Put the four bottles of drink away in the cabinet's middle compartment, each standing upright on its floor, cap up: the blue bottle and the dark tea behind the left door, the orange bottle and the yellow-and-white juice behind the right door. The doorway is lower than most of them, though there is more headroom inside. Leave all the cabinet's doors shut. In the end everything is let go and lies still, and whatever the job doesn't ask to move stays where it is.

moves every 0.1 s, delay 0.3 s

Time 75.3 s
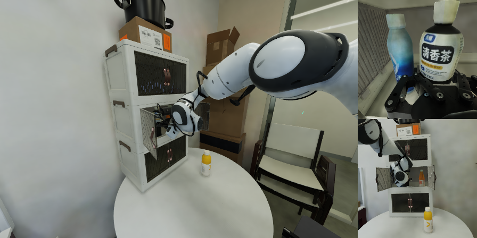C514 R457557437423518561563504578066e562491318

R503510496
R503510496
R501511496
R500509496
R499507496
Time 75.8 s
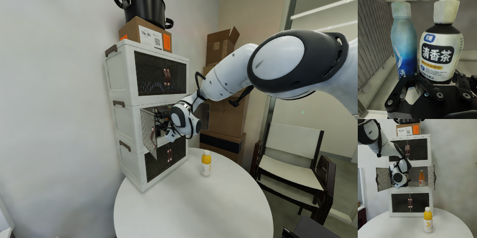C514 R457560435424520562563502577066e561491317

R499505496
R499504497
R499504497
R498504497
R498504496
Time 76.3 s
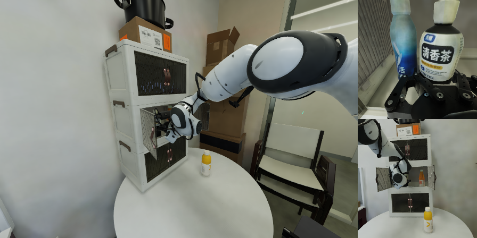C514 R458562435424520562563502577066e561491317

R499504496
R500504497
R501504497
R502504497
R502504497
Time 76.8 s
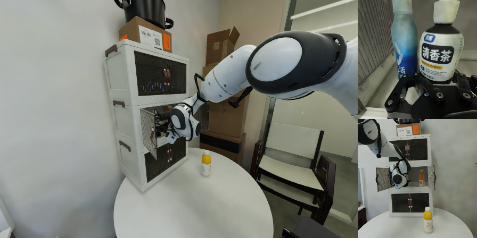C514 R457562435424518562563500577066e560491317

R502504497
R502504497
R502504498
R501504498
R501504498
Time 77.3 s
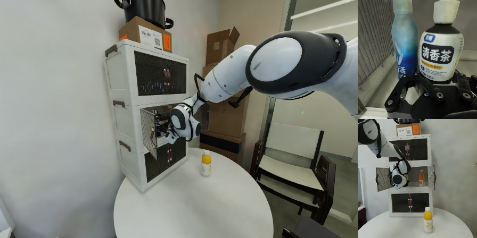C514 R457562434424518562563500577066e560491317

R501504499
R501504499
R501504499
R501504500
R500502500500500500515
R500500501500500500515
R500500501500500500515
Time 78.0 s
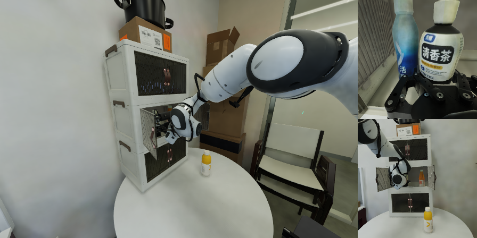C514 R457562434424518562563500577066e560491317

R500498502500500500509
R507492498
R514488493
R524483486
R531477481
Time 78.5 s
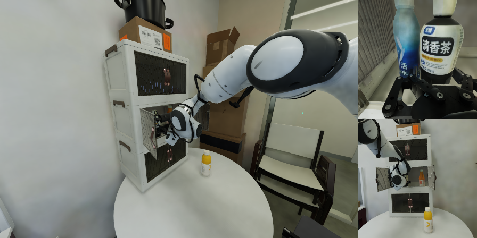C514 R458565433424520562563501578081e561489316

R541474473502500502500
R549474466503500502500
R552479463505499501500
R552483462506498500500
R553493468508497498500
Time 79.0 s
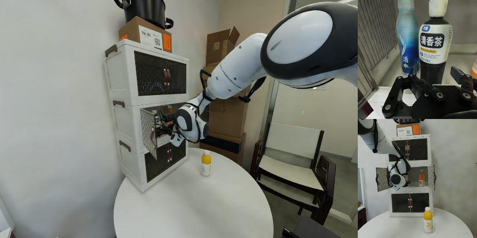C514 R468563425424522562563501577081e566482311

R555501474509496497500
R561514482509496496500
R567524487508497496500
R571531492507498496508
R571535494506499497508
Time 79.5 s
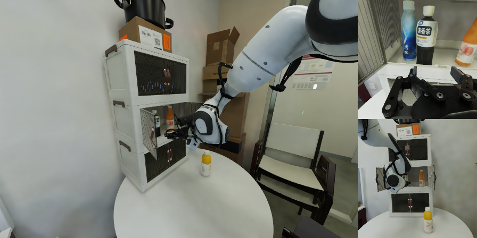C514 R489566414425522562562494578081e575472302

R569536497505499498506
R567537499504500499500
R565541502503500500500
R563545504502501501500
R561551507501501502500
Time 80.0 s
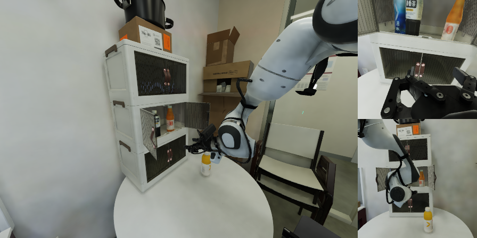C514 R519583409428525564564488576089e582471304

R560554510500502503500
R557558514499501505500
R554560518498501506500
R547558521498501507500
R540556525498500507500
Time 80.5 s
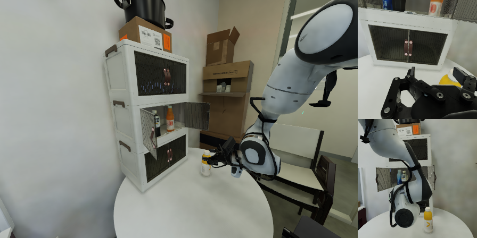C514 R545602407431526568568490573089e589478313

R530548525499499507500
R523542525499498507500
R515531523499498506500
R510523521499498505500
R504513518500497504500
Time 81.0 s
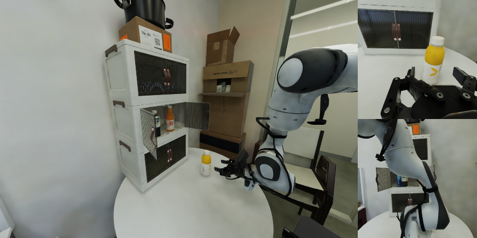C514 R563621409433525570572497569089e595490325

R500506516501497504500
R497502515501497504500
R497500514502497503500
R497500513502497503500
R497500513502497503500
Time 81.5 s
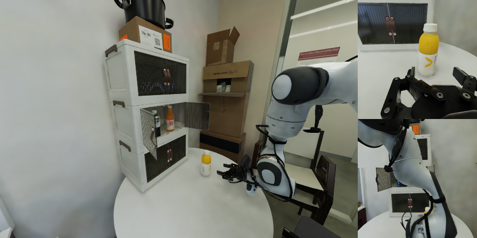C514 R566627411433525570573500569089e597497330

R498501512501497503500
R499501509
R499500506
R498499503
R498499500
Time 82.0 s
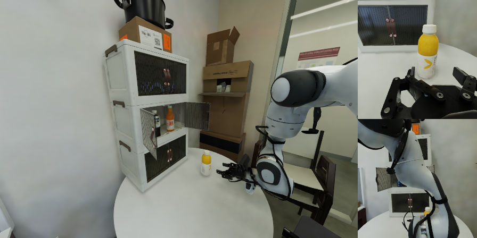C514 R566627413431523569571500571089e598499331

R498498499
R500498498
R501498498
R501498498
R501498498
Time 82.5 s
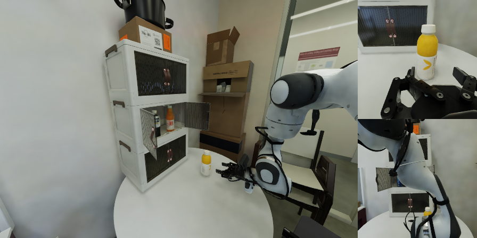C514 R565627414430522568570501571089e598500331

R500498498
R500498498
R500498498
R500498498
R500498498
R500498499
R500498499
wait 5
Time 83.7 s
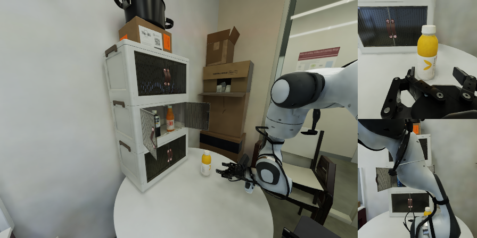C514 R565627414430522568570501571089e598500331

hold
R493503507
R485505513
R475508521
R468511529
R464515534
R463520537
R466522537
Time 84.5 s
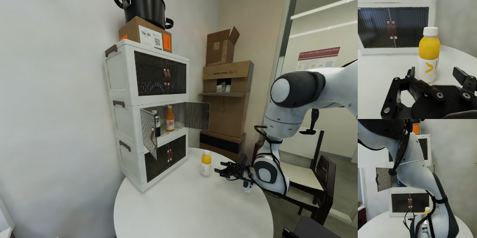C514 R561626416430522568570501572089e597500331

R470523536
R477522531
R482520527
R489518520
R494515515
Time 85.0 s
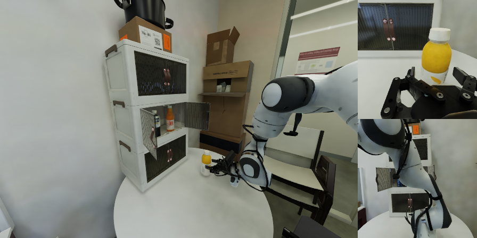C514 R549628426430522568569499572089e592504334

R497513511
R498512509
R498511509
R498511508
R497510507
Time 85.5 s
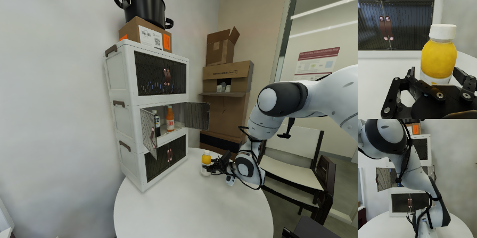C514 R547630429430522568569499572089e590508335

R497508504
R498505503
R500501501
R501499500
R502498500
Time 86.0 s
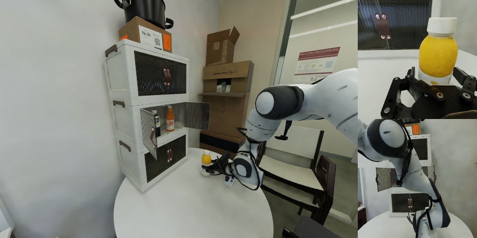C514 R546633431431522568570501571089e590510336

R502498499
R502498499
R501498499
R500498498
R500498498
R500498498
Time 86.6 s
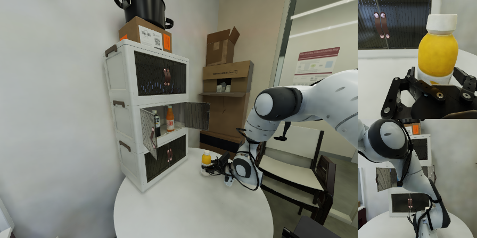C514 R546633432431522569570501571089e589511336

R500498498
R500498498
R500498498
R500498498
R500498498
R500498498
R500498498
R500498499
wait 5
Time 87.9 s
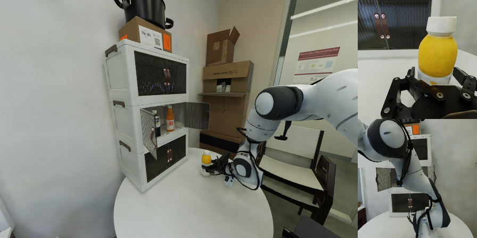C514 R547632431431522569570501571089e590510336

R499501500500500500460
R499501500500500500460
R499501500500500500460
R500501500500500500460
R500501500500500500460
R500501500500500500460
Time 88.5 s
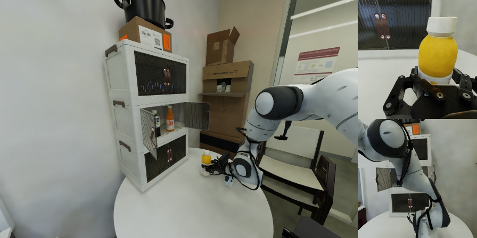C514 R546632431431522568570501571067e589510336

R500501500500500500460
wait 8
R502489499
R504478497
R504460494502500502490
R504442492504500505490
R493419492507499509490
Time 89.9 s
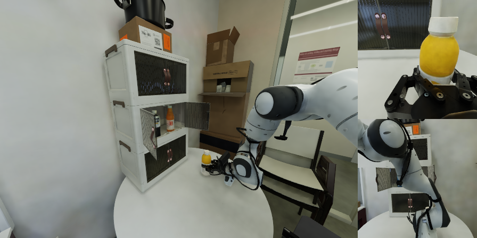C514 R546632431431523568570501571066e589508335

R483403492510498513490
R472393491512497515490
R465389490513496516490
R461389490514496516490
R460390490514496516490
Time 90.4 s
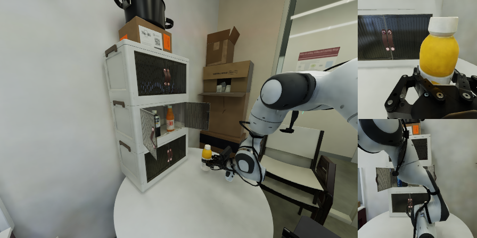C514 R543614429429514569569502572066e590499330

R460391492514497516490
R460392492514497516490
R460395494514497516490
R460397495514497516490
R463406497513498515490
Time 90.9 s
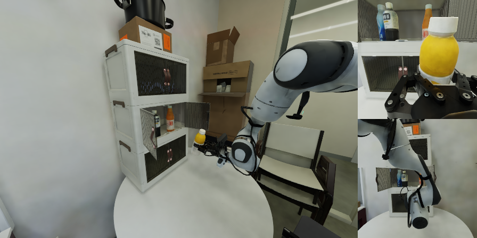C514 R526581427424492564564501577066e589486322

R465415499512498515490
R470428501511499514490
R474437504510499513490
R481449507508500510490
R486457508507500509490
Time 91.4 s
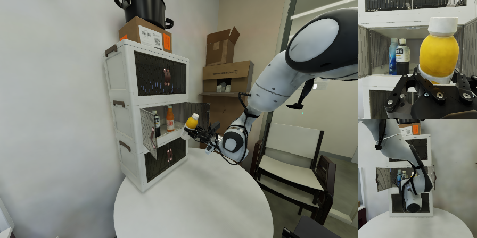C514 R511554425424472559561501579066e586480316

R493466508506501507490
R498472507505501506490
R500476507504501505490
R501477507504501504490
R501478507504501504490
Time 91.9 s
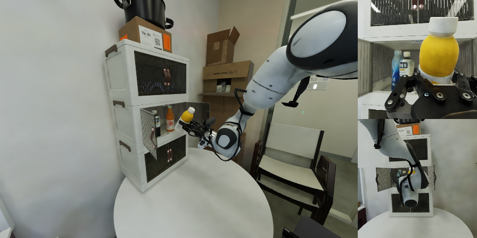C514 R505546425426465557560501580066e585479315

R501478507504501504490
R500480505504500503490
R500487503502500502490
R501493501
R502498500
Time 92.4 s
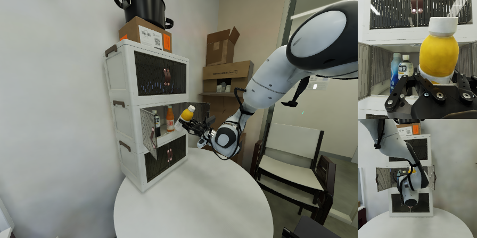C514 R505542426427461556561500580066e585479315

R502500499
R502500499
R502500499
hold
hold
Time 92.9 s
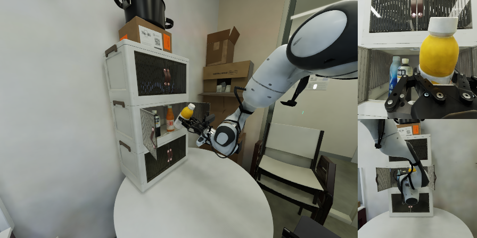C514 R505540427427460556561500580066e585479315

R500501498
R500501498
R500501498
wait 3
R492499506501500501490
R484498514
R475499523502500502490
R467501533502500502490
R461509540502501502490
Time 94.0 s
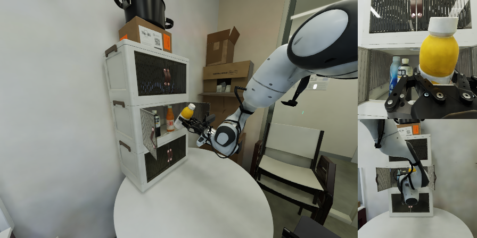C514 R505540427427460555560501580066e584480315

R458516544
R458524544
R459530543
R461534541499501498490
R463538539498501496490
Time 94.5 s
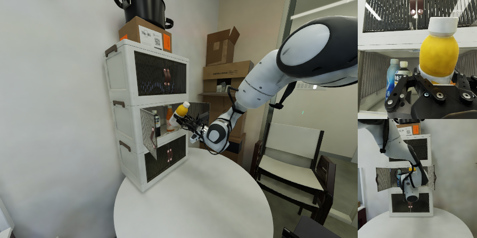C514 R495538435428457554560501580066e581485320

R466537535495501492490
R469534531493501489490
R472529526491501485490
R474525522489500483490
R477522518488499481490e486503498
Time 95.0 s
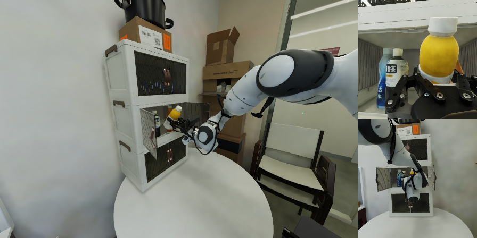C514 R485548445426464557560502580066e576495326

R480520514487499480490
R484518511487499479490
R486517509486499479490
R487517508487499479490
R489518508487499479490
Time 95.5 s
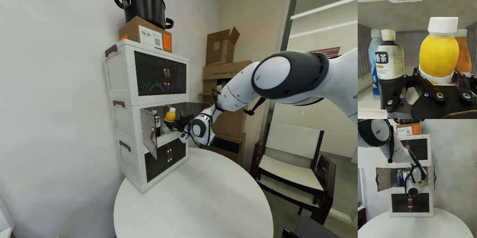C514 R478555451422489561561502579066e572495325

R491518508489500482490
R493517508491500485490
R495516508495500490490
R496517508498500493490
R497519508500501496490
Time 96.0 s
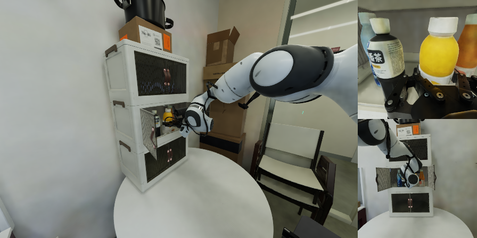C514 R476558451421517559560502580066e568494323

R497521508500501496490
R496521508500501497490
R495520507501500497490
R495516508501500497490
R495513508502500497490
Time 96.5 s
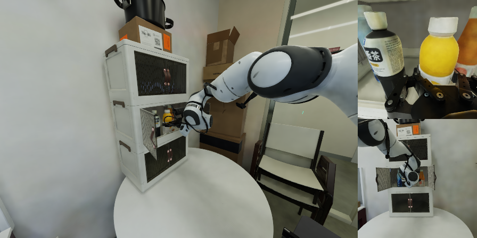C514 R476561451422521559560503580066e567494323

R495511508502500498490
R494510508502500498490
R494509508502500498490
R494509508502500498490
R494508507502500498490
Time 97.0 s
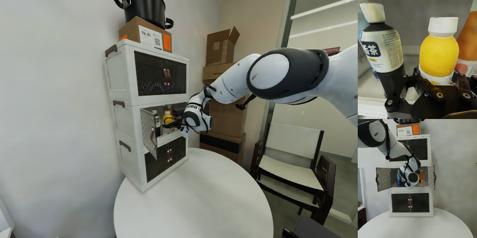C514 R476563451422522559561503580066e567495324

R496508505
R498508503
R500508501
R502508500
R503508499
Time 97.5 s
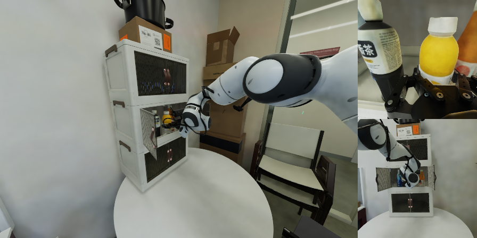C514 R474563453422521559560501580066e565497324

R503507498
R503507498
R502504499499501498515
R500500500499501498515
R500500500499501499515
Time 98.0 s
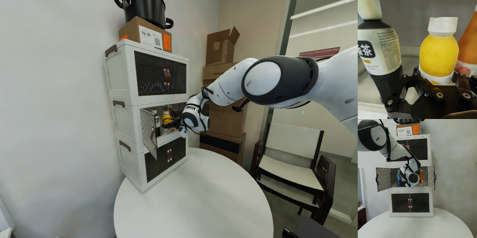C514 R474563453422521559560501580066e565498325

R499498500500500500508
R507493494
R515490488
R525486479
R533481471
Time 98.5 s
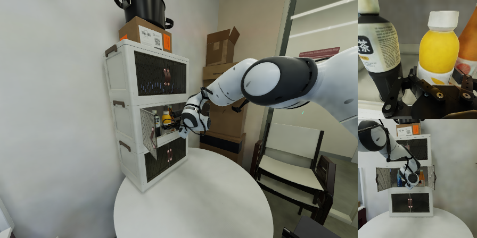C514 R475565453423523560561500579081e565497324

R546476459
R556474448500498503500
R567475442499498504500
R572476437499497504500
R581472441500498505460
